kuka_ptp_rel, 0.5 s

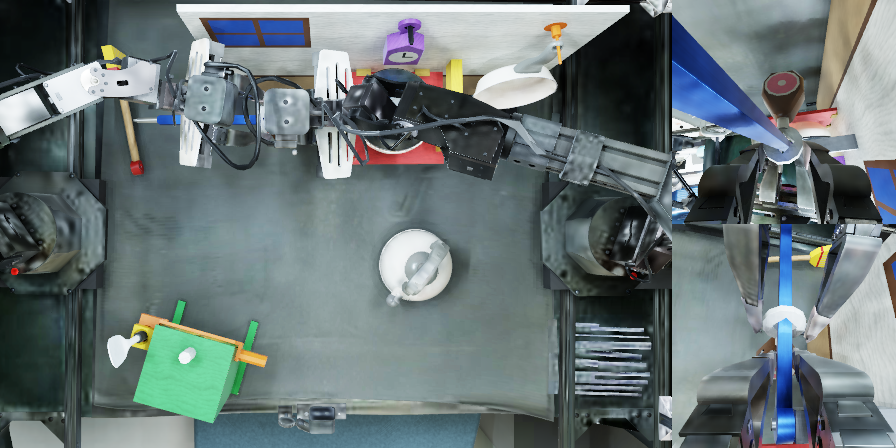R joints -20 10 6 13 31 -33, 157 53 197, 12 67 -73, 98 3 19, 13. L joints 37 -11 36 -60 35 89, 156 81 205, -4 -80 -60, 98 -14 11, 36. Camera 1 2 868, 2 -2 -100, 1 -100 2

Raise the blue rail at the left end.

R: GRIP(0.0)
L: PTP_REL {A1 0.15, A2 0.01, A3 0.14, A4 -0.66, A5 0.17, A6 0.73}
L: GRIP(53.6)
